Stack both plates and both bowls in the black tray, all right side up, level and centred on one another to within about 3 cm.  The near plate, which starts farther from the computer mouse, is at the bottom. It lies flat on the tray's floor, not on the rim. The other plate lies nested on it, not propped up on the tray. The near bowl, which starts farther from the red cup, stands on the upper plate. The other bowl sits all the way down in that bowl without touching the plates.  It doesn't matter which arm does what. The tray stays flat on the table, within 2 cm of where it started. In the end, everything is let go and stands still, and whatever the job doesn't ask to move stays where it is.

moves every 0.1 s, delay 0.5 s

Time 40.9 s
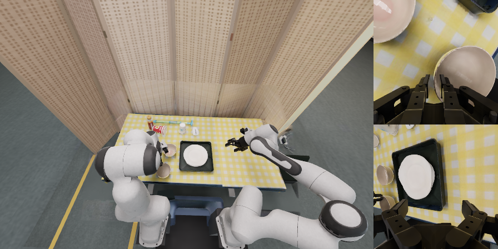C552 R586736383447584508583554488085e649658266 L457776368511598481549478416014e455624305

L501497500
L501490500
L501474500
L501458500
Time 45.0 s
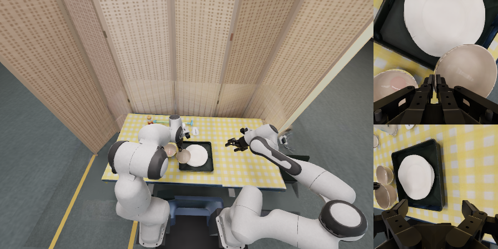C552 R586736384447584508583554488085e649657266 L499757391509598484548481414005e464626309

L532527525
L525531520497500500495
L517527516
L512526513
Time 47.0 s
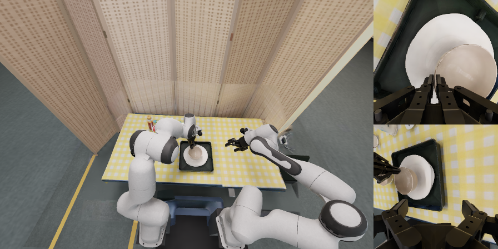C552 R586736384447584508583554488085e649657266 L519770404509598481548479415005e472639329

hold
hold
hold
L499500499500500500519
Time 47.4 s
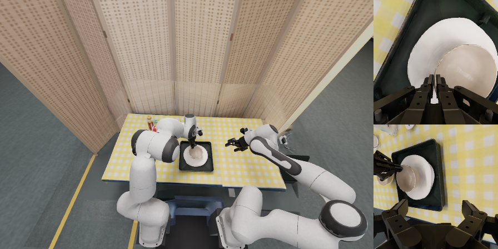C552 R586736384447584508583554488085e649657266 L520772406510598481548479415005e473640331

L499500499500500500519
L499500499500500500518
L499500499500500500509
hold
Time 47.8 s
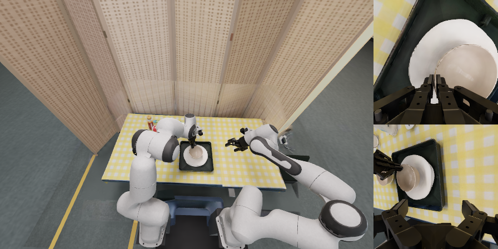C552 R586736384447584508583554488085e649657266 L520772406510598481548479415005e473640331

hold
hold
hold
hold
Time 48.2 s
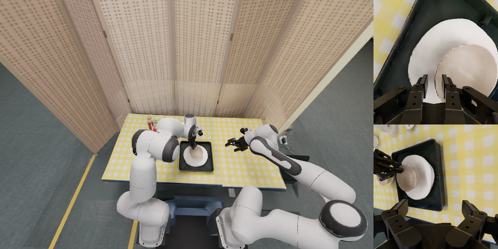C552 R586736384447584508583554488085e649657266 L520773406510598481548479415024e473640331

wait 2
L498485502
L497471504
L490454506501504500500
L482441505501509500500
L472450498502517499500
L464465493503523499500
L458483486504526498500
L456497481504528498500
L457502479504529498500
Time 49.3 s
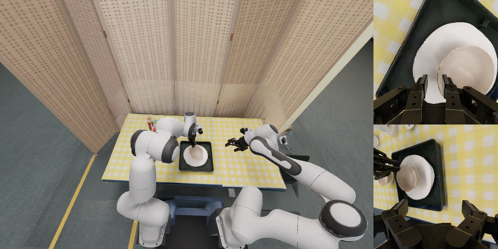C552 R586736384447584508583554488085e649657266 L519763409510598484545482413024e471637327

L458503480506530498500
L460501481507530498500
L461500482507530498500
L461499482507530498500
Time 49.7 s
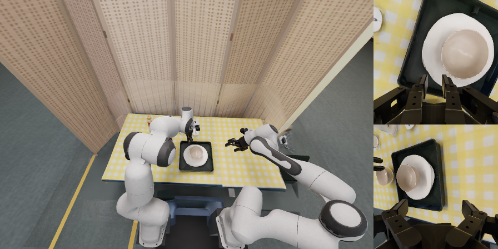C552 R586736384447584508583554488085e649657266 L510757409508599487526485405024e468633322

L461498482507530497500
L461499482507529497500
L461499482508529497500
L462499481508529497505
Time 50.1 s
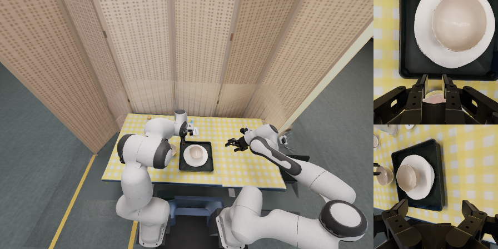C552 R586736384447584508583554488085e649657266 L498759406506599491495492400024e464629317

L464499481507529497505
L464499481507529497500
L465499482507529496500
L464499482507529496500
